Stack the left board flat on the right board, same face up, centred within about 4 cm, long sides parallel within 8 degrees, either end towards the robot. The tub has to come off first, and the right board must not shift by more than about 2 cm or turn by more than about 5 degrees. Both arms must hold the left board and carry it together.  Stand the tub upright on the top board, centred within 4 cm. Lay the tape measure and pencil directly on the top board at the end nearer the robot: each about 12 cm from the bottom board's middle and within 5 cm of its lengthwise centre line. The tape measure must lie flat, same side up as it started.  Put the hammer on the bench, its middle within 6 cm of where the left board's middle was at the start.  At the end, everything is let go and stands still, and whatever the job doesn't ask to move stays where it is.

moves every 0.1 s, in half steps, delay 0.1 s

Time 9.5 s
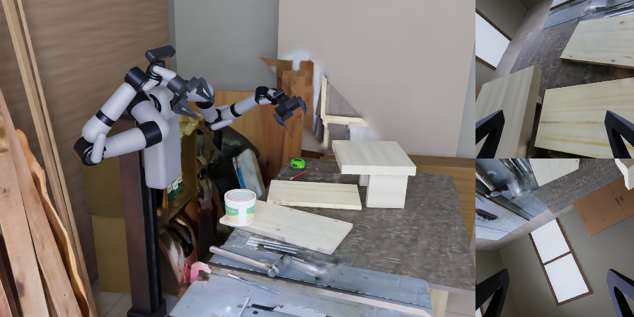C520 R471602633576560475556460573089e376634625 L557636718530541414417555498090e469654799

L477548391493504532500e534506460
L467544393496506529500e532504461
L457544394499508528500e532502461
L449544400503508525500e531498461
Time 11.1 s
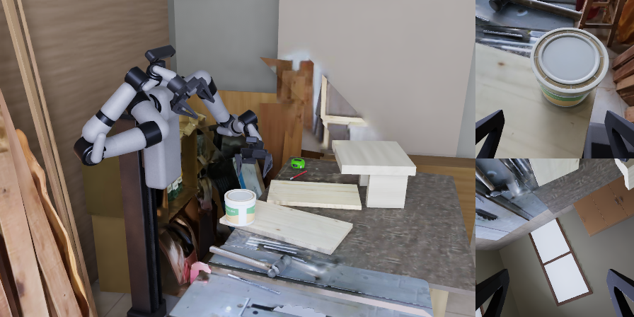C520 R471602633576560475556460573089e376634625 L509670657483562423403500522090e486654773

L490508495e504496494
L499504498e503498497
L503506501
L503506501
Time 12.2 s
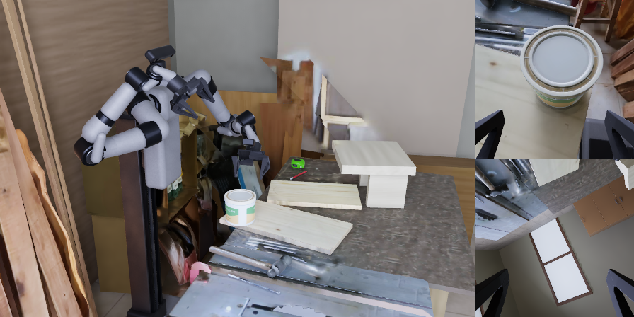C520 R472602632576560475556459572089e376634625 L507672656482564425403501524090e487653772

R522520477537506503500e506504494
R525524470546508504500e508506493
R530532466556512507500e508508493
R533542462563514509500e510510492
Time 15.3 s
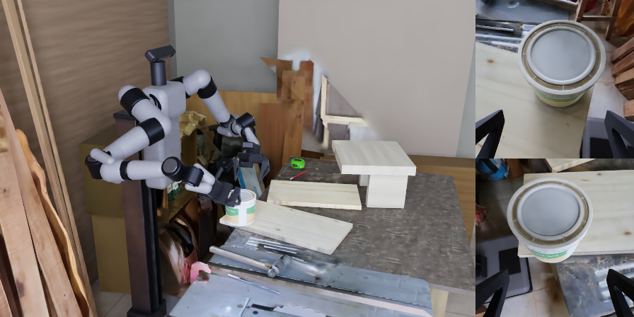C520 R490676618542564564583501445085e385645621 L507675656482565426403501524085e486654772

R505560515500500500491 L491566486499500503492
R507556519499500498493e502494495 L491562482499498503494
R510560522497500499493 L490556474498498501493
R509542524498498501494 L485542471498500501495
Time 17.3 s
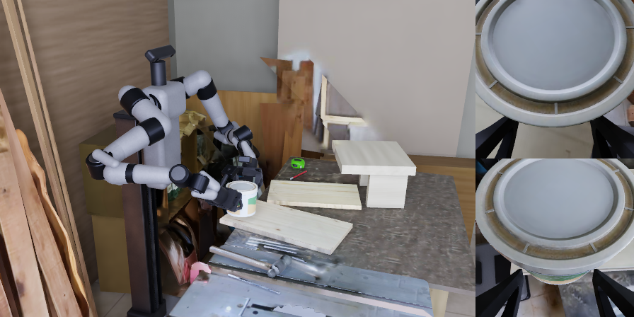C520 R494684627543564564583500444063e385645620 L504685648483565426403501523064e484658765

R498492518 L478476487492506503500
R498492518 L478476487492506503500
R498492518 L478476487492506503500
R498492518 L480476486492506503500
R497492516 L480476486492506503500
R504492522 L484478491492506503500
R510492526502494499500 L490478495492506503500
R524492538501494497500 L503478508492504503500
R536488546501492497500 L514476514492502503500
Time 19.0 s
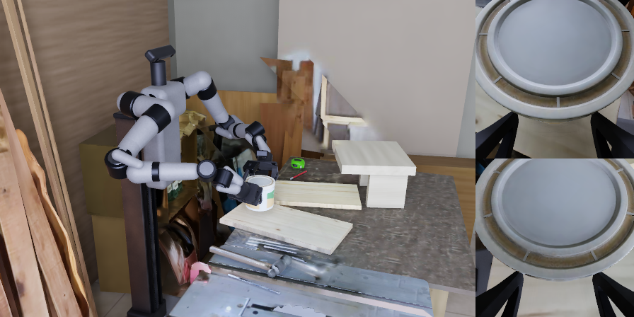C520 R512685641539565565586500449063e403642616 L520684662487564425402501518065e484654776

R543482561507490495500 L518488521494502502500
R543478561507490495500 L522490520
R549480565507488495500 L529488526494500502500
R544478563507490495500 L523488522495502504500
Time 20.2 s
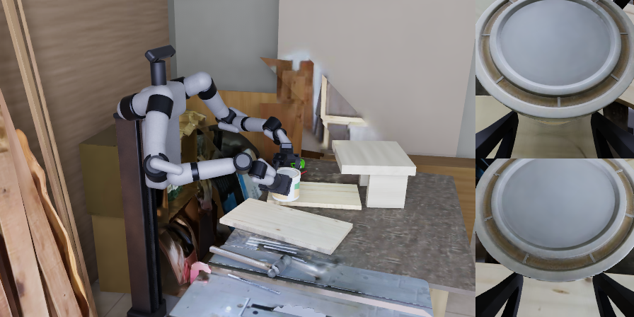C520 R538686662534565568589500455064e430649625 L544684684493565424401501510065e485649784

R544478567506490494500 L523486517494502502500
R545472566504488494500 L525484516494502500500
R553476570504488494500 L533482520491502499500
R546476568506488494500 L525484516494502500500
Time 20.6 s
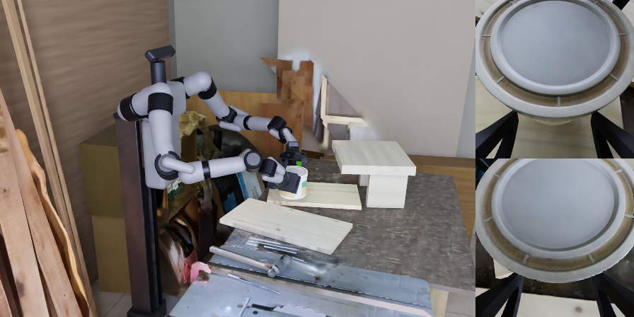C520 R547686669531565569591501458064e440649630 L553685691495564424400501508065e485648785

R546472568506488494500 L526484514494502500500
R551476571504488494500 L532484518494502500500
R546474568504490494500 L526484514494502502500
R545472566506490494500 L528484511494502500500
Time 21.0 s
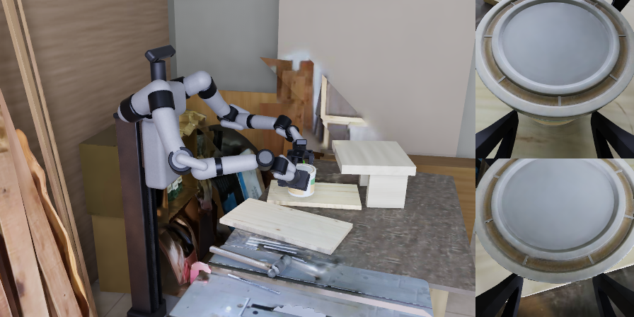C520 R556687677529565570592502460064e451647638 L561685699497565424400500504065e487646785

R552480568506488494500 L535488513493504498500
R554486572505488492500 L535498515493502498500
R547484566505490492500 L531500508495502498500
R534490552506492494500 L518504498495504498500
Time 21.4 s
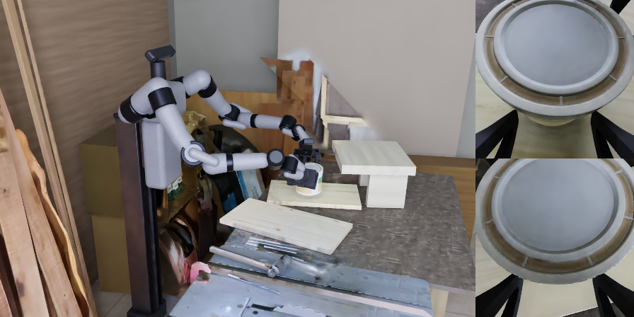C520 R564689683528565571593501463064e460644646 L569687706498565424400500502065e488645784

R525496546507494495500 L512508493495504498500
R518496532504496494500 L507508491496504499500
R513500523502498495500 L505506492
R507504512 L502506493496502499500
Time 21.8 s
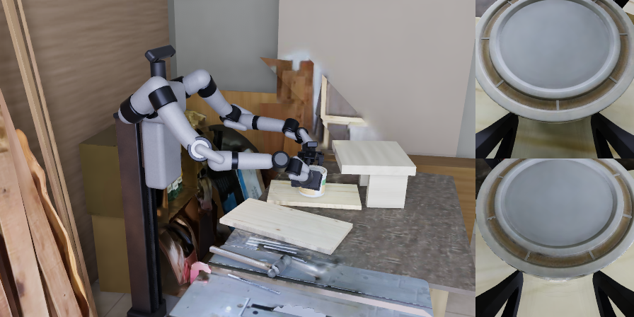C520 R568692687528565571593501463064e464642651 L573691709499565424400500502065e489645782

R502506506502498499500 L499510498498498501500
R500506500500500500500 L499510503
R501508496 L499512504500498500500
R500508494500502500500 L499510504
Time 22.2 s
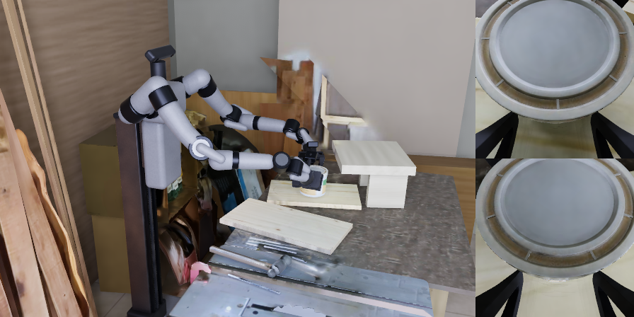C520 R569692687528565571593500464063e465641652 L573692710499564424400501502065e490646781

R498508494 L500510506503498501500
R498502484499502503500 L504506516505498502500
R494504472496502506500 L504504524505496502500
R484504461491504512504 L494506536511492507500
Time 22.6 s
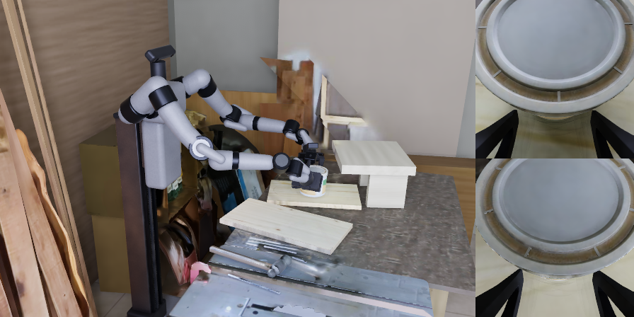C520 R568694687527565571593501464063e465641652 L574693711499565424400500501064e490645782

R472508453487506516500 L482508545519490510500
R458514456483506519512 L465510545522490513513
R453514470483506519510 L455518535522488513513
R465508481490504512506 L464516524514492510508
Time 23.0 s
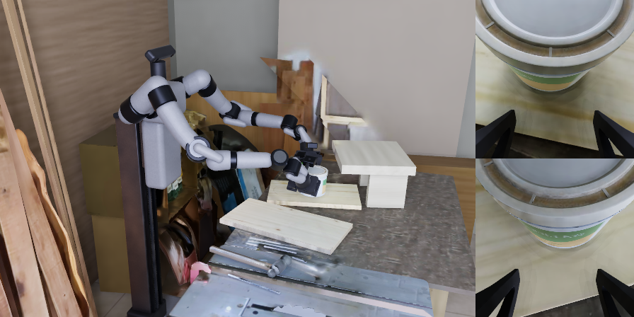C520 R562696680522575563591508459072e463641647 L570694718499575433401493493072e488643786

R472506481491502510511 L471514519511494507510
R472508482491502512510 L473510518511494507510
R474508486493502511506 L471510515511494507506
R480504486494502506500 L477510513508494505500
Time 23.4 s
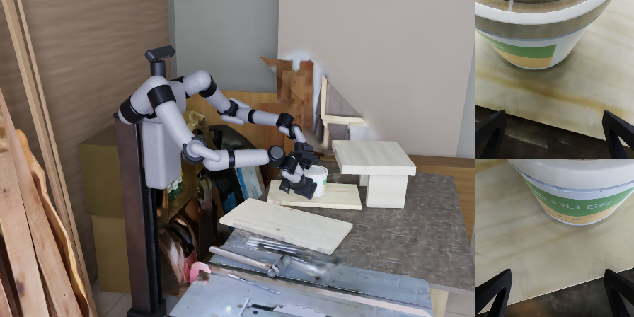C520 R557698677516580557589513457084e460641644 L564697722498580440402488487085e486641791

R483502487494502506500 L481508511506496504500
R484504491496502506506 L482508509506498504505
R485502493496502506506 L482508509506496504505
R484502491496502506500 L484506508506496504500
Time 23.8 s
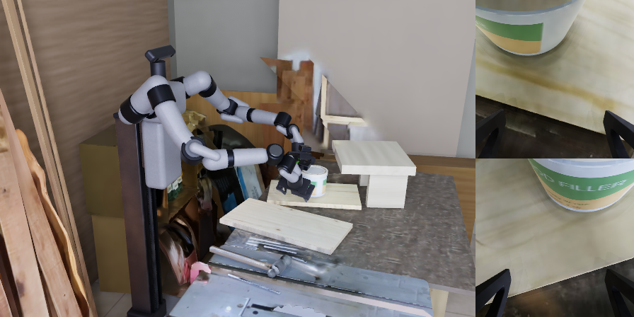C520 R554699676514583554588515455087e459640642 L561698724497583444402486484088e486640793

R484502491496500506500 L484504508506498504500
R488500491 L487506505
R494500494 L494502500
R496500495
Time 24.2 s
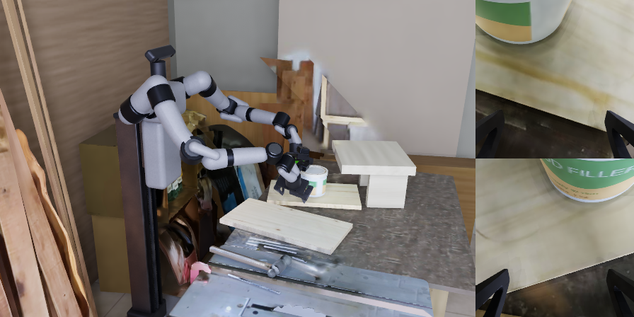C520 R552700675511585552588516454089e459640642 L559699725496585447403484482090e485639793

R497500497
R497500497
R497500497
R497498497
R497500497
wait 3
R499504496 L500506500
R499510496 L499512498
R499512496 L499512498
R501512497 L499514498
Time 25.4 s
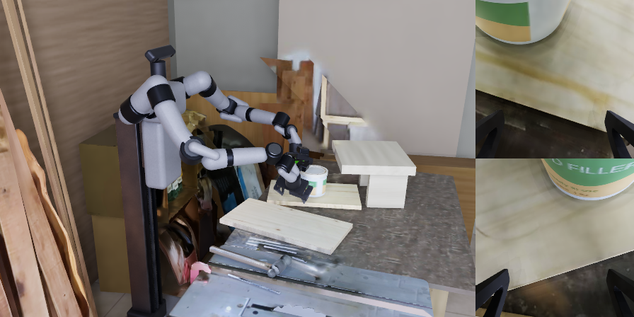C520 R551700675511585552588516455089e459640641 L559699725496585447403484482090e485639794

R502514499 L501518502
R502516499 L501520502
R500518500 L500520500
R503518503 L500520500
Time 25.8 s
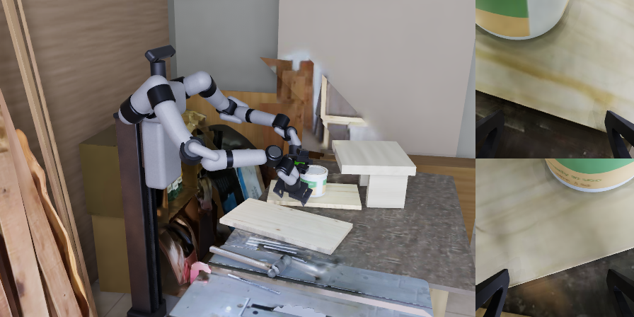C520 R551702674510585552588517455089e458640642 L558702725496585447403484482090e485640793

R505514502 L500518500
R505514502 L500520500
R500500500500500500500 L500500500
R500500500 L500500500
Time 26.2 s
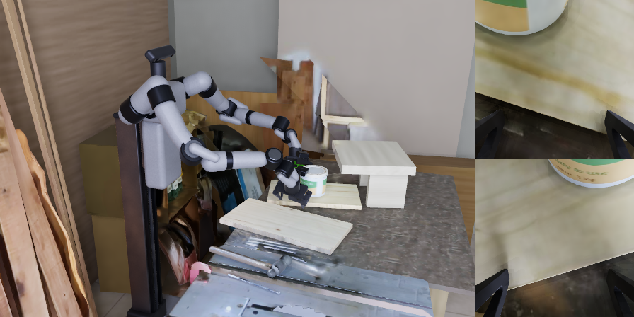C520 R550705674510585552588517455089e459641642 L558704725496585447403484482090e485641793

hold
hold
hold
R506496504500502500500 L502498495501500504500
R506494511501504504500 L500496489501500508500
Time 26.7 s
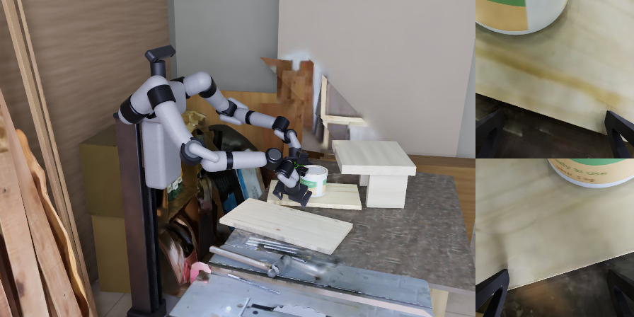C520 R551705674510585552588517455089e459641643 L558704725496585447403484482090e485641792

R508496516 L501496485500500506500
R509498518 L502498482
R508498516 L502498487
R505498513502498499500 L498500488
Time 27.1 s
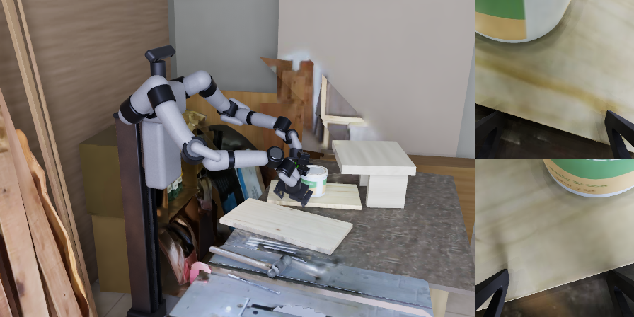C520 R551704677509585552587519454089e460641644 L558704723494585448404481481090e486641791

R505496519 L495496481496504501500
R505492526503496497500 L493494475494506502500
R507486536507494495500 L490490465492508501500
R508482544509492497500 L484486457492510501500
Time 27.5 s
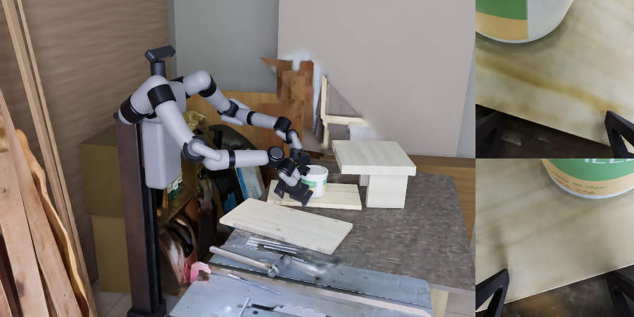C520 R552704677509585551587519454089e461640645 L559704723494585448404481481090e486641790

R507478555511490496500 L482484449489510500500
R509474565512488493500 L478480440485512501500
R510466569514486493500 L479472435485514499500
R512458574514486493500 L479464431483514500500
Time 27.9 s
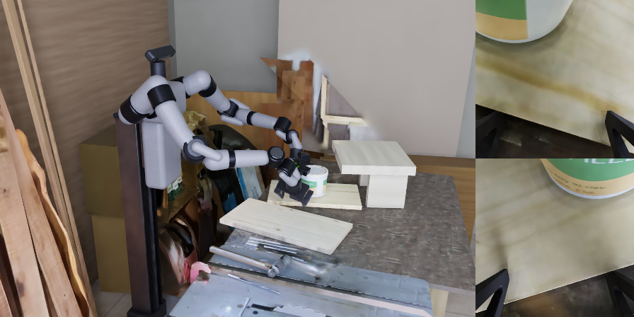C520 R552704676509585551587519454090e461641645 L559704723494585448404481481091e487641790

R512446574514486491500 L479454431485514499500
R510436575514484491500 L482442432484514497500
R508428576514484493500 L482432434484516497500
R507422576514484493500 L483424436482516498500
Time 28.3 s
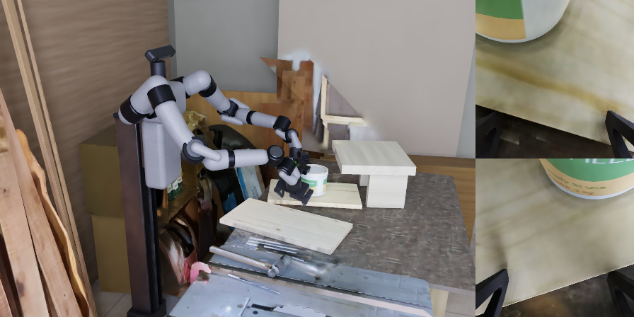C520 R552703676510585551587518453090e460641644 L558703723494585448404482481091e486641791

R507420576514484493500 L483420436482514498500
R502424576514484493500 L481424437485514499500
R500436577512484493500 L479436437485516499500
R500446577512482493500 L479442437483516500500
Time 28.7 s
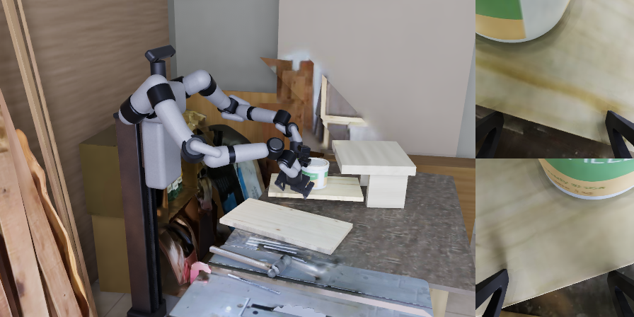C520 R553695676511585551587517453090e460639642 L559696723495585448403483481091e487638792

R500456577513482495500 L477452438483516500500
R500460575515482495500 L479456435483516500500
R500462575515484495500 L479458435485516499500
R500462575515484495500 L479458435485514499500
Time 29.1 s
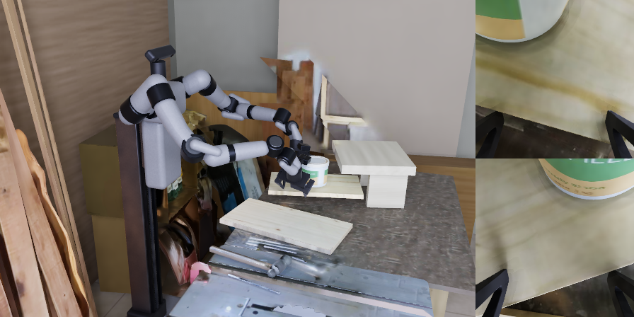C520 R553694676511585551587517453090e460638642 L558695723495585448403483481091e487637793

R500464577513484495500 L481458437485514499500
R500464577513484495500 L481460437483516500500
R500464577513484495500 L481460437483516500500
R502464576515484495500 L481460437483516500500
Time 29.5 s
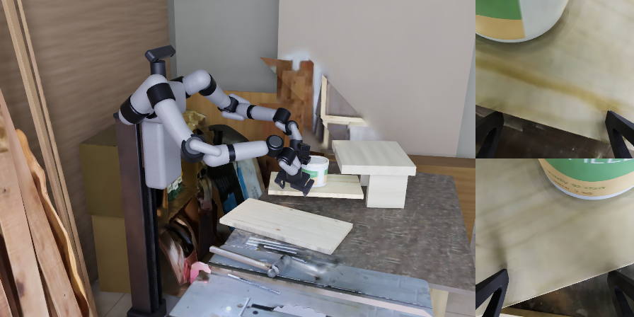C520 R552694676511585551587517453090e460638641 L558694723495585448403482481091e487637793

R502464576515484495500 L481460437485514499500
R499464573513484495500 L480460433485516499500
R497464569513484495500 L478460429484516497500
R490464559513486495500 L474460422484518497500
R485466552516488496500 L471462415482520498500
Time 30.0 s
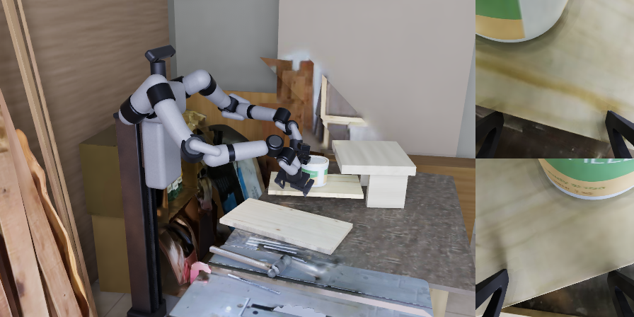C520 R552693676511585551587516453090e459638641 L558694723495585448403483481091e487637793

R478470544516490496500 L467464403485522499500
R475470537514494497500 L467462397484522497500
R474468529513496495500 L464456390482524498500
R471470525515494495500 L463456386482524498500
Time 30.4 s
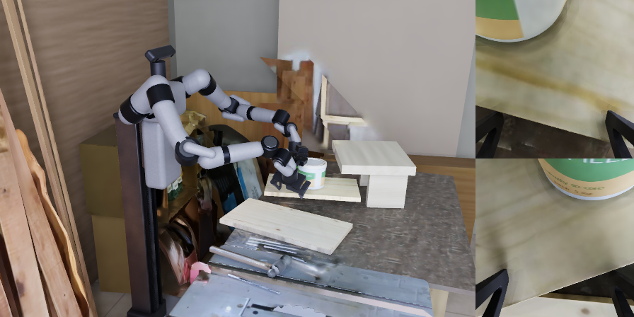C520 R548693670513586550585517450090e454639636 L555695717492585448403482486091e488638790

R471470521515494495500 L461454382484526497500
R471472521515496495500 L459454383484526497500
R472472523515496495500 L458456385484526497500
R472472523516494496500 L456456386483526500500
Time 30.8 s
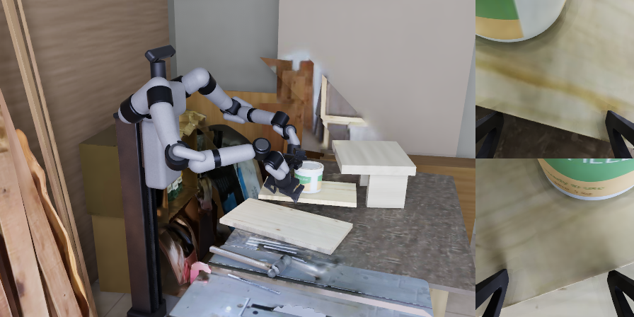C520 R542693661517585549581516444090e446641630 L552695707489585449402483492091e490639786

R471474521514496497500 L454458385483526500500
R472474523515496495500 L454456385483526500500
R474474522515496495500 L454456385485526499500
R475474520515494495500 L452456386485526501500
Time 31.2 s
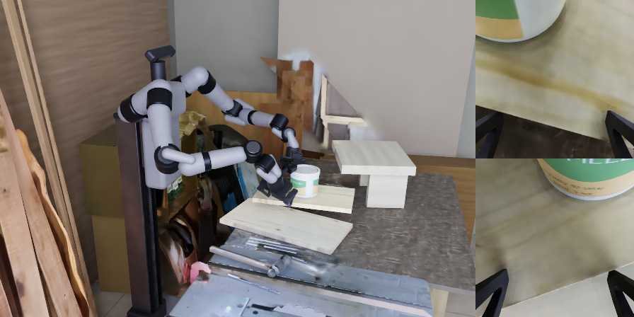C520 R535693652521585548577516439090e439641625 L549695697486585449401484499091e492639781

R475474520513494495500 L450456386484526502500
R478472521512496493500 L450454386483526500500
R478474521514496493500 L448456387485526499500
R477476519515496495500 L447454385485526499500
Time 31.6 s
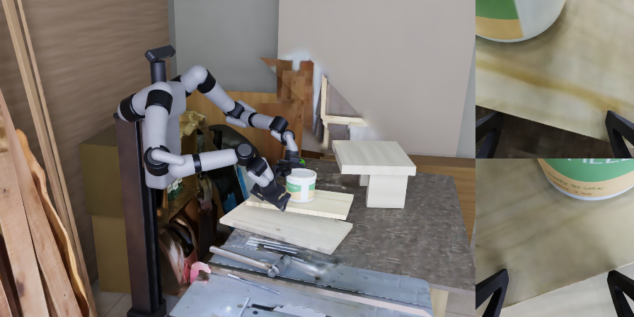C520 R529692644524585546573515434090e431641621 L546694688483585450402484505091e494640774

R476476517515496495500 L447454385484526502500
R478476516514496493500 L446454386484526502500
R480478516512496493500 L446454386483528500500
R480478516513496495500 L446454386485528499500
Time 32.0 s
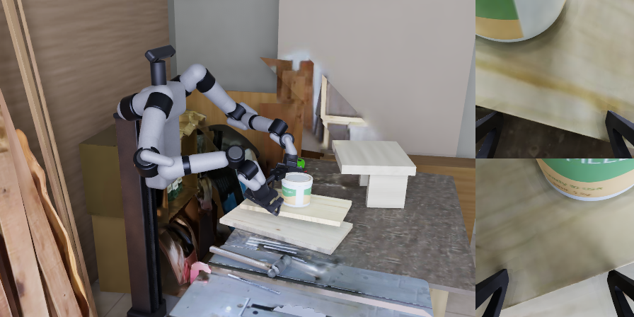C520 R523692635528585545569515429090e424641618 L543695678480585451402483512091e496640767

R483480519512494493500 L445454390485526501500
R489480523512494493500 L447454396485524499500
R495482534512490493500 L450454410483522500500
R500482540514490493500 L452458415484522502500
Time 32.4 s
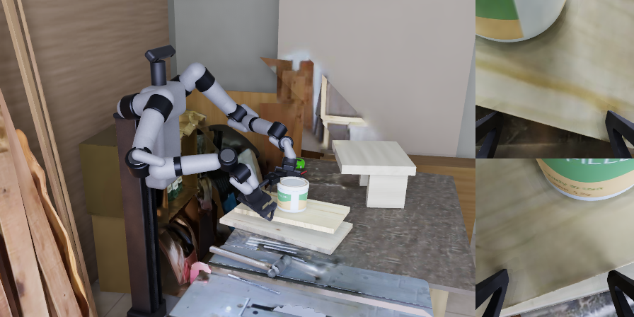C520 R518693627529585543564516425090e418641616 L540695669478585452403484517091e497640761

R504480541514488491500 L453460419485520501500
R507480542514488491500 L452460422485520501500
R508478546514488491500 L454458425485518501500
R511478547514488491500 L454460425485518501500
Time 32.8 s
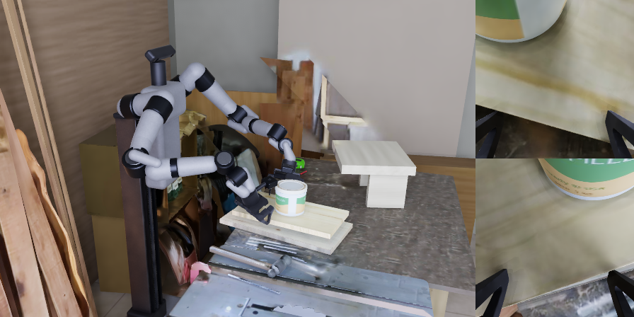C520 R516694625530585543563516424090e416641616 L539696666476585453403484519091e497640758

R510480545512488491500 L454462425485518501500
R513480546514488491500 L454460427485518501500
R513480548514488491500 L455460429483518500500
R514480550514486491500 L456460431483516500500
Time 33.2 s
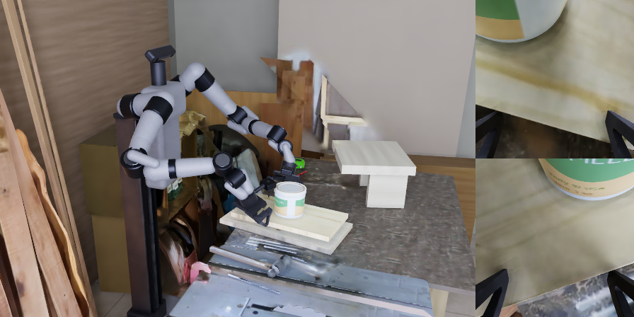C520 R515695623530585542562516424091e415641616 L538697664476585453403483520091e497640756

R515478552514486491500 L455458434484516502500
R515476554514486491500 L455458435485516501500
R516476556514488493500 L455456435485516501500
R516474556514488493500 L455458435485516501500
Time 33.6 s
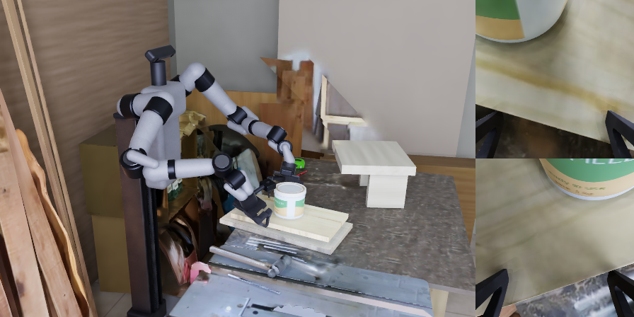C520 R515696622530585542563516424091e414642616 L538697663476585453403484520091e497641756

R516474556514488493500 L455458435485516501500
R516474556514486493500 L455456435485516501500
R516474556514486493500 L456456437484516502500
R516474556514486491500 L456456437484516502500
R517472558514486491500 L456456437484516502500
R516474556514486491500 L456456437484516502500
R518478555514488491500 L458462437484516502500
R519484557514488491500 L458466437484516502500
R519486557514486491500 L458468437484516502500
R521488556514486491500 L458470437485516501500
R521490558512486491500 L458472437486516503500
R519490559512488491500 L458472437486516503500
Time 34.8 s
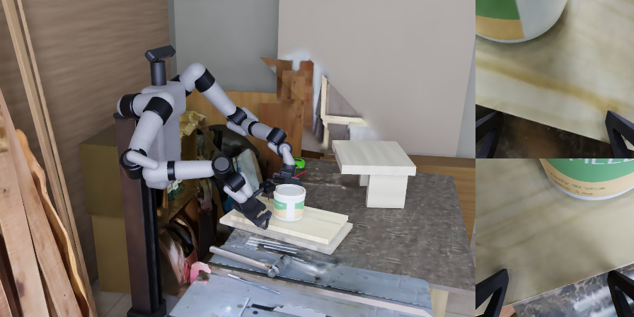C520 R514698622530585543563516424091e414642616 L538699663477585453403485520091e497642755

R519492559514488491500 L456474437484516502500
R521492558514486491500 L456474437484516502500
R522490560514486491500 L458474439484516502500
R522490560514486491500 L457480439486514503500
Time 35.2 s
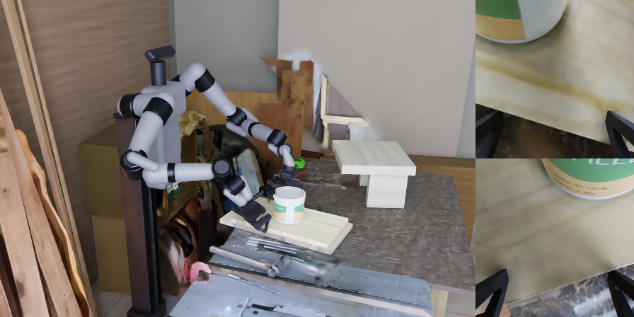C520 R514700622530585543562516423091e414643617 L539700662477585452403485521091e497642755

R523496562514486491500 L455486440486514503500
R521498563514486491500 L453488442486514503500
R500500500500500500500 L500500500500500500500
R500500500500500500500 L500500500
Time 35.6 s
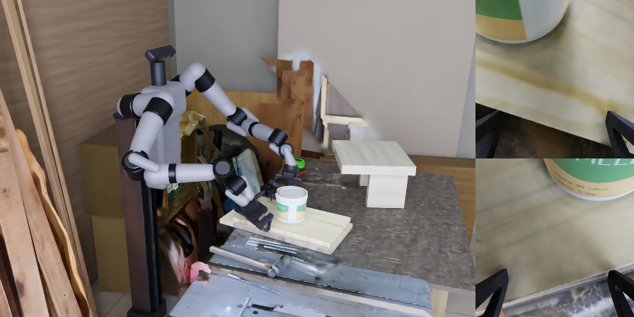C520 R516700623532584544564515425091e415644617 L541700663478585452403486520091e497642755

R502500506 L494498496
R502500510 L494500494
R499500504 L495500498
R496498501 L496498499
R494486494 L500486506
R491472488 L505476515
R478454470499508496500 L511460530500504500500
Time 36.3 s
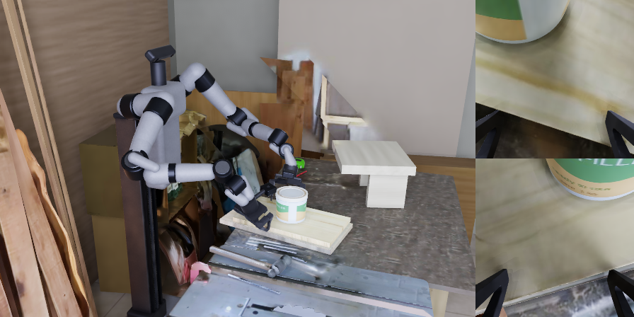C520 R516699623531584544564516425091e414643617 L540699663478585452403486520091e497641756

R466446453498518494500 L520456550501504497500
R456458437496532495500 L533466584508506493500
R454474432496542495500 L538476605513510489500
R465496432495552493500 L541490624520516484489
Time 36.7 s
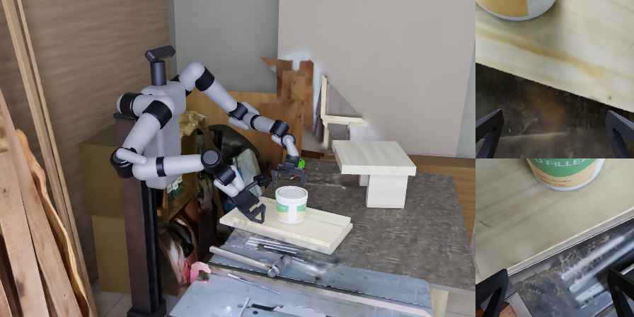C520 R511688614541583539555512418091e407640615 L543693672478586454403487523091e498638762

R477510430495558491500 L540500634524522483489
R493516434498558488500 L542508638529526479482
R504514435499558485500 L544506639532526476489
R510510428496560484500 L543504635533528475481
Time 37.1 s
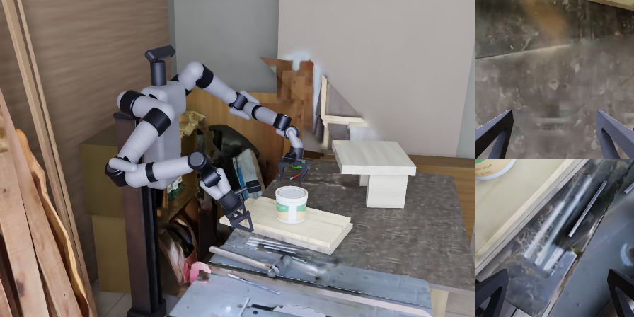C520 R506687598556581515520504402091e401650620 L551693696483594469407494535074e498629775

R509510424496560484500 L543502635533528475488
R508514423496560484486 L542504638533528475481
R509514420495562485486 L542504640533528475488
R510512428495554485478 L538508629530524478485
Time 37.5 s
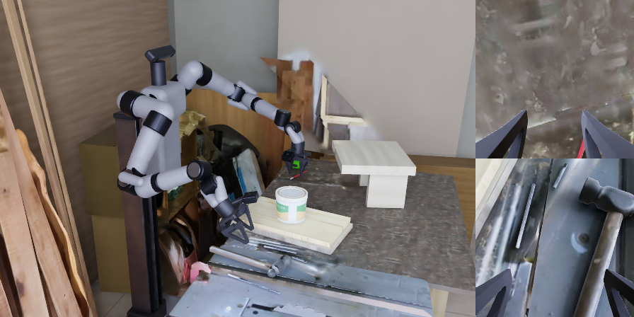C520 R507691582564575483474500403080e409665633 L559695725498600496417500556044e495620786

R510514439497548486486 L537510619527520480492
R507508455498534490487 L526516595519514487493
R508502469499522492495 L519520580512508491500
R506494481498512494500 L511518549505502496500
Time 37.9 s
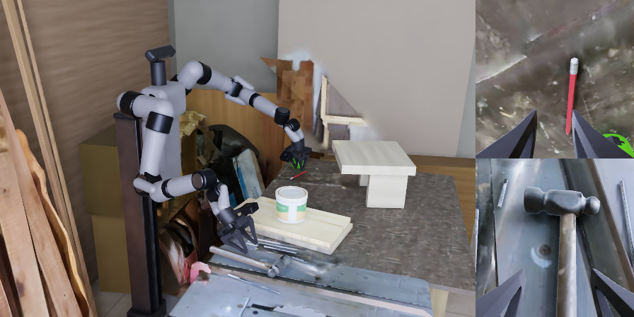C520 R509695572561571464448501414058e419671642 L566697745511599510425501567030e491616792

R500496487497506497500 L503518531
R500498494 L501510515
R498498494 L503502508
R498498494 L505500507
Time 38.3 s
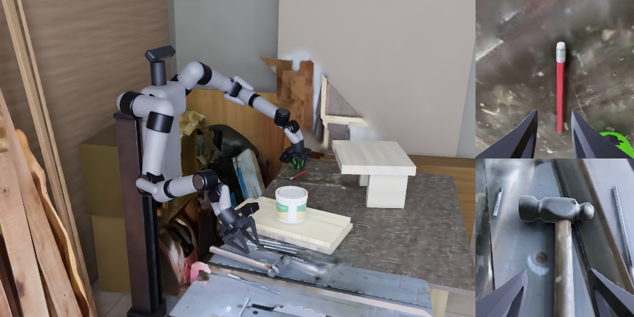C520 R509694571561569462446501416056e421671643 L566700750511599511426501567030e491616793

R498496494 L505500507
R498496494 L505500507
R498498494 L504498505
R498498494 L504498505
R498498494 L503498503
R498498494 L503500503
R498498494 L503500503
R498496494
R498498494
